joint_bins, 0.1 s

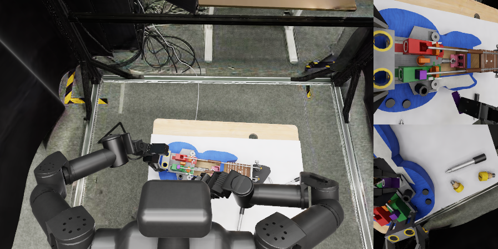R joints -48 -57 106 -128 38 23 35, 241 -69 165, 17 46 -87, 51 72 48, 16. L joints -46 44 -88 -92 20 15 -37, 349 68 124, -7 -61 -79, -99 12 0, 88. Camera 59 -16 1364, 36 -1 -93, 3 -100 2

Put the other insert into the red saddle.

131 131 114 134 97 129 122 0 128 128 128 128 128 128 128 112
